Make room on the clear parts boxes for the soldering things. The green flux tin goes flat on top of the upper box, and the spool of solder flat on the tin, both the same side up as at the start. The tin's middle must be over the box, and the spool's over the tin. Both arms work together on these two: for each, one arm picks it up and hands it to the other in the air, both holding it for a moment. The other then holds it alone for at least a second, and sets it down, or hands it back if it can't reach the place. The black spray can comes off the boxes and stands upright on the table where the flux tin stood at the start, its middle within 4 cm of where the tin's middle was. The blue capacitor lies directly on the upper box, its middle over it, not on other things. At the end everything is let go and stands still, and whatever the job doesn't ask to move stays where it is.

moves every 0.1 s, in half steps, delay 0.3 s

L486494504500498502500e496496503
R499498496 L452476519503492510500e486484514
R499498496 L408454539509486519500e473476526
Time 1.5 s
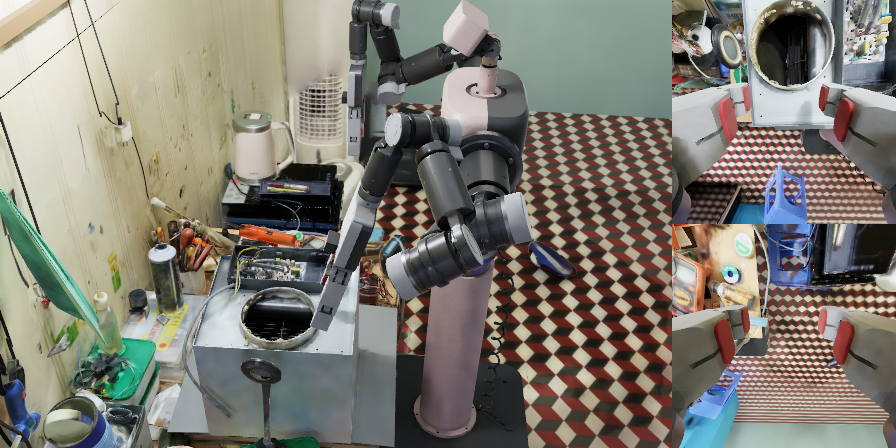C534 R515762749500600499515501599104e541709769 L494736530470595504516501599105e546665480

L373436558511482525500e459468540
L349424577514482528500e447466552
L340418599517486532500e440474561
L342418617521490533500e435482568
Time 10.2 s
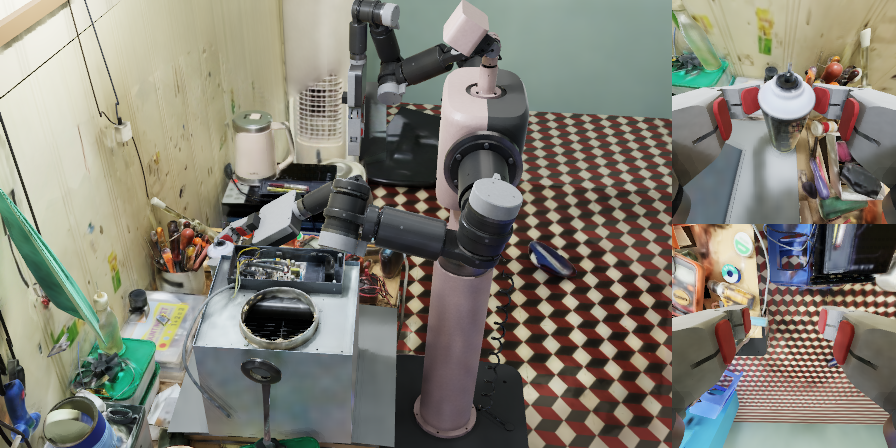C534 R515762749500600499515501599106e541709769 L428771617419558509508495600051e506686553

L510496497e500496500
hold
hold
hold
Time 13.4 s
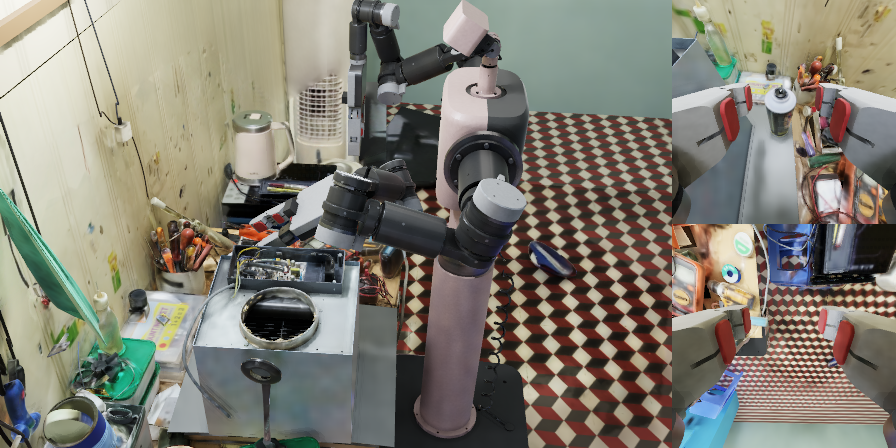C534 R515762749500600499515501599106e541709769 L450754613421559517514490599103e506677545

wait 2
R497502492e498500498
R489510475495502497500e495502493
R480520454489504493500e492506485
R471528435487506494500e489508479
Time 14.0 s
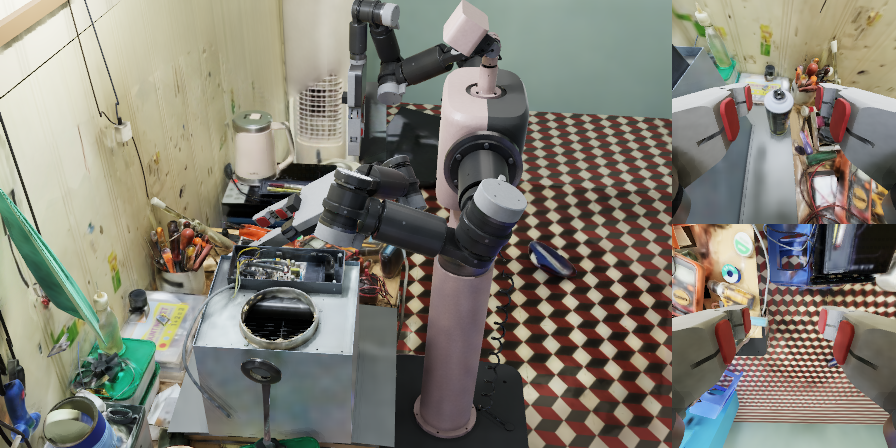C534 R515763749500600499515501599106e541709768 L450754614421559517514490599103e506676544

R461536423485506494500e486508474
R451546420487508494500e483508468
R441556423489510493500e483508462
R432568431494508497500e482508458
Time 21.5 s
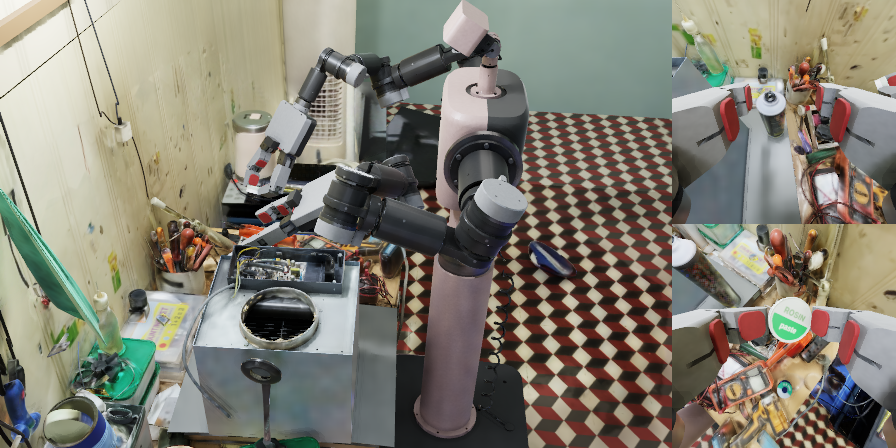C534 R444765680453583469450505587030e531703753 L451752625422557526531499595104e508672547

L542482629460566534500e526464539
L541490605464558531500e525468535
L534498574471544526500e522476525
L520500540482526517500e512486516
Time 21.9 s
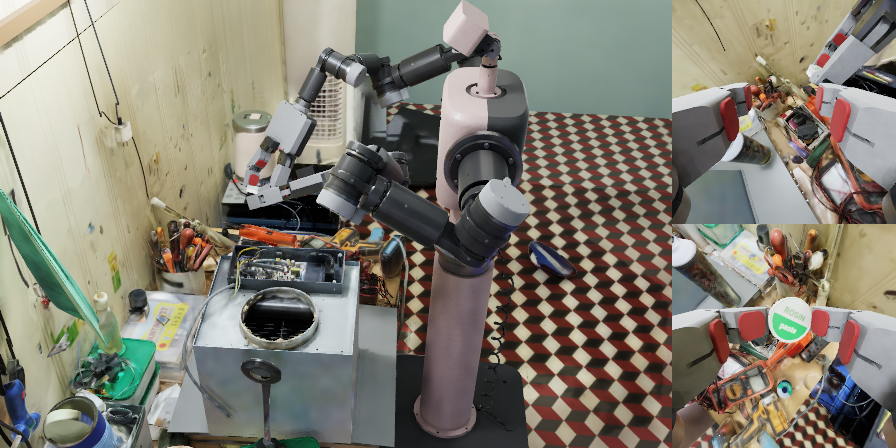C534 R444765681453583469450505587030e531703753 L458747656430551550569534563104e512665554

L506500513493510505500e505494505
hold
hold
hold
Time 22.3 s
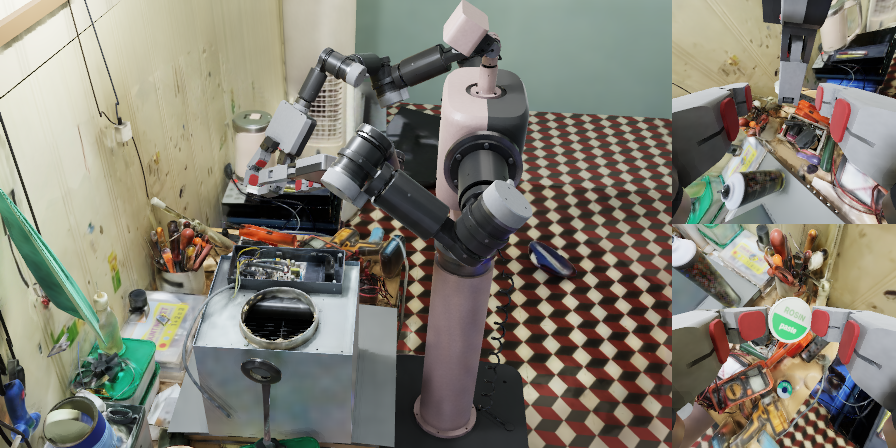C534 R444765681453583469450505587030e531703753 L463747667435550558576551540104e515662559

hold
L495504505e499506504
L482514519e493522511
L466526535e489542520
L456536544502498498500e487554524
L448542546e489562526
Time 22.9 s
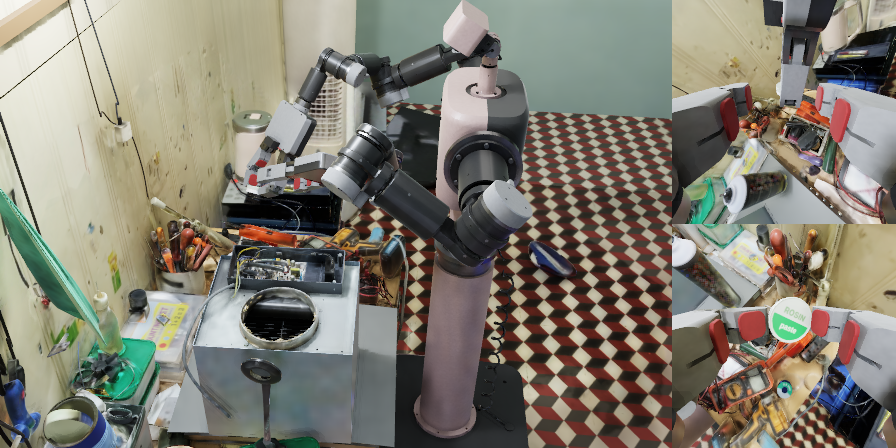C534 R444765681453583469450505587030e531703753 L461747668435550557575552541104e515664560

L451544543e491564525
L457540536500500500500e495558521
L465532527e498546516
L480520515e499528510
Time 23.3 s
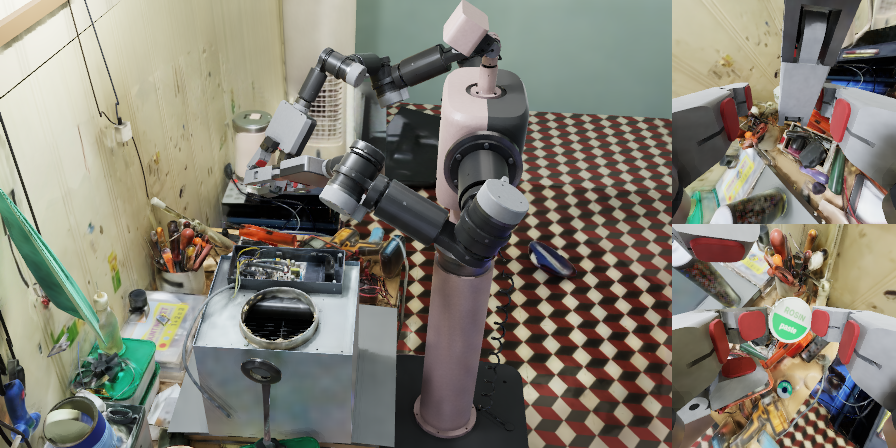C534 R444765681453583469450505587030e531703753 L450755678435550557575551542104e513675565

L495508505e501510504
hold
hold
hold
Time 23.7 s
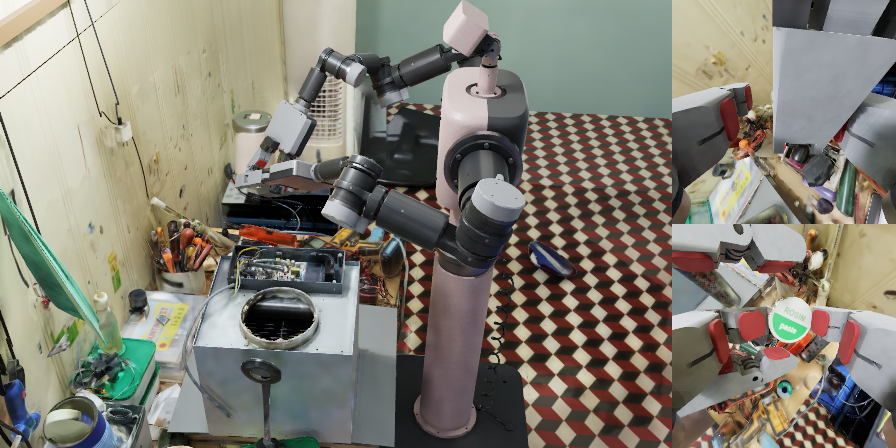C534 R444765681453583469450505587030e531703753 L445760682435550557575551541104e512683568

hold
L501504504e501506504
L500510514e506512511
L502512514e506512513
L503506506e503504506
hold
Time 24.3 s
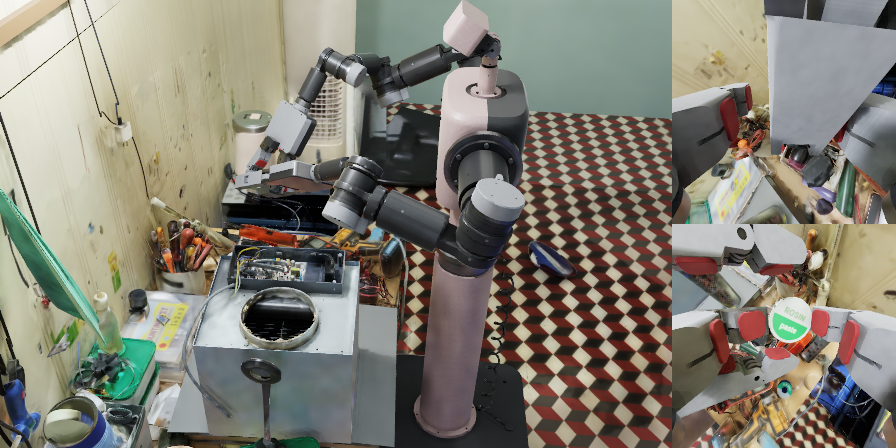C534 R444765681453583469450505587030e531703753 L445761683435550557575551541104e513683568

hold
hold
hold
L498500502500502502460
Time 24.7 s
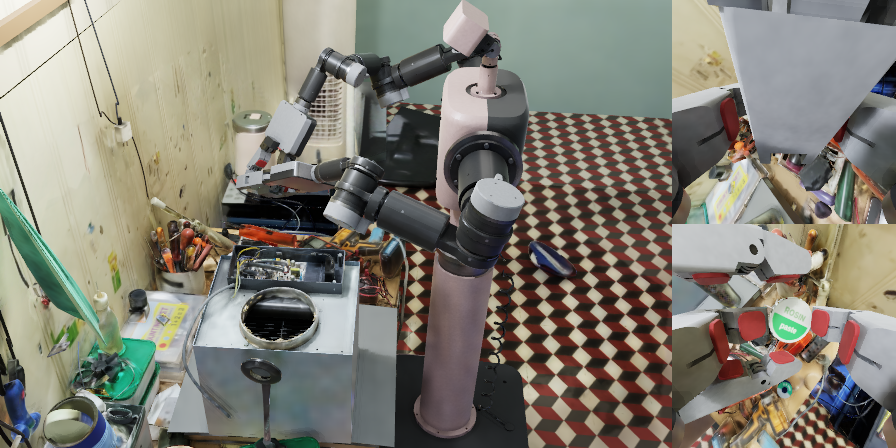C534 R444765681453583469450505587030e531703753 L445762684435550557575551541104e513685570

L496500503500502502460
L496502501500500500460
L498502502500500500460
L498502502500500500460
L499502504500500500467
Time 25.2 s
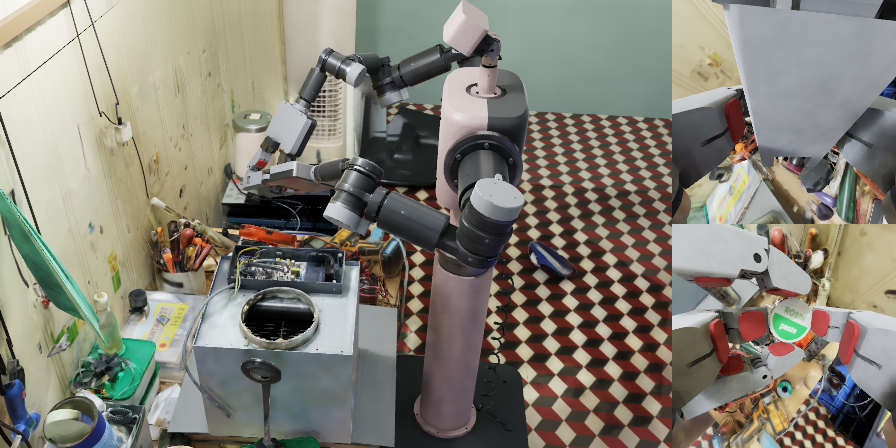C534 R445765680454583468449505586030e531703753 L444761684434549557575552541054e513685570

L499502504500500500467
L499502504500500500468
L499502504
L499502504
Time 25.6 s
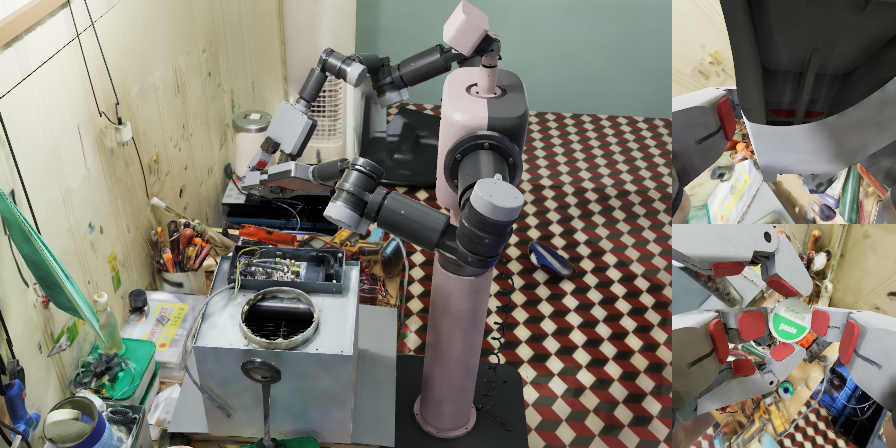C534 R445765679454583468449505586030e531703753 L443762684434549557575552541041e513685570

L498502502
L496502503
L497502505
Le497512494
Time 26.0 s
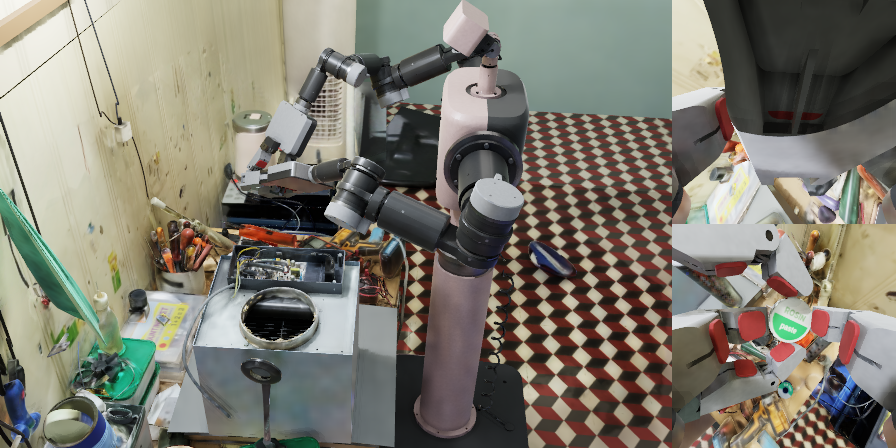C534 R445765680454583468450505586030e531703753 L443762685434549557575552541038e514686571

L498502502e495512495
L498504502
L498502502
hold
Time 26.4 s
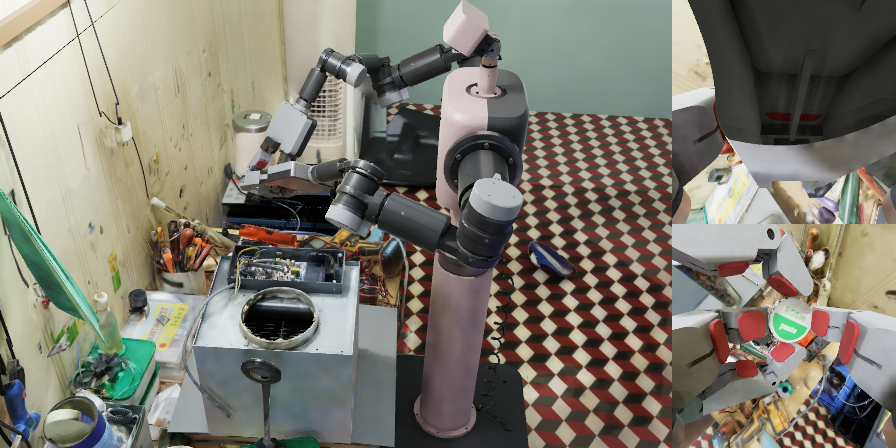C534 R445766680454583468450505586030e531703753 L443763686435550557575552541037e514687571

hold
hold
hold
hold
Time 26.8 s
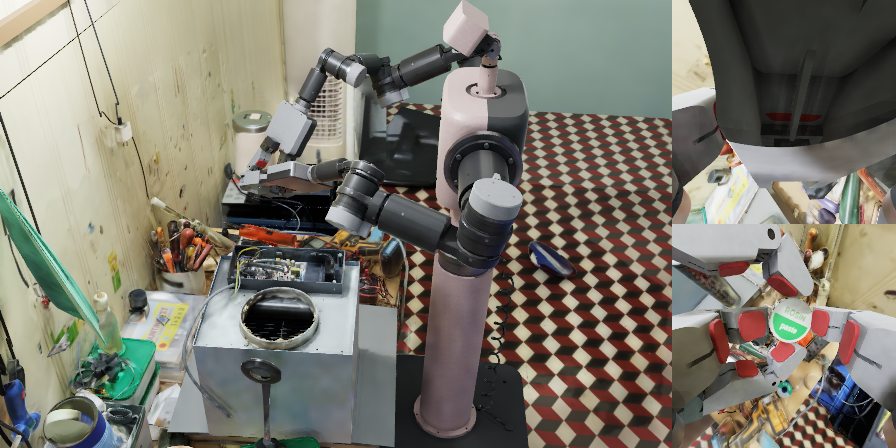C534 R445766681454583469450505586030e531703753 L443763686435549557575552541037e514688571

R502496500500500500540
R504494501500500500540
R506488503498500500540
R507486507500498500540e501518496
R508482511502498500534e501518494
R509480509500498500511
R505488507
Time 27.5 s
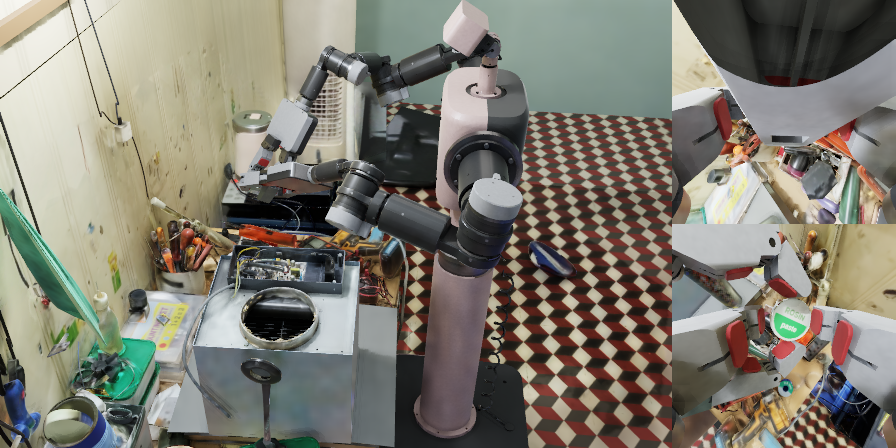C534 R445763682453583469451505587095e531703754 L443763686435550557575552541036e514688571

R502488512
R502484518
R503482520
R501484520
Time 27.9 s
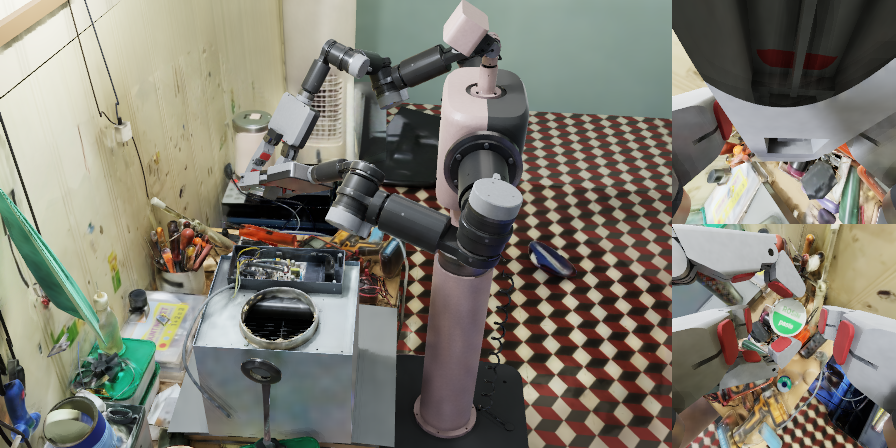C534 R447760684454583468450506587106e532704754 L443763686435550557575552541036e514688571

R499484522
R501484524
R501484522
R500488516
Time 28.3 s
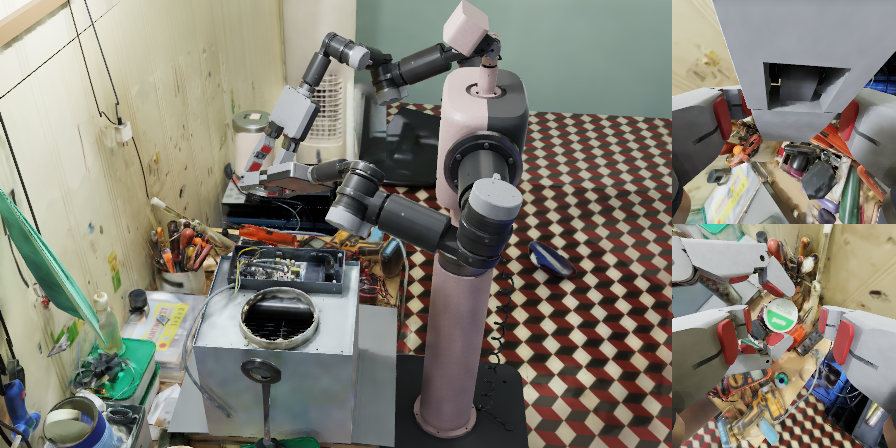C534 R447756688454583468450506587106e532702757 L443763686435550557575552541036e514688571

R499494508
hold
hold
hold
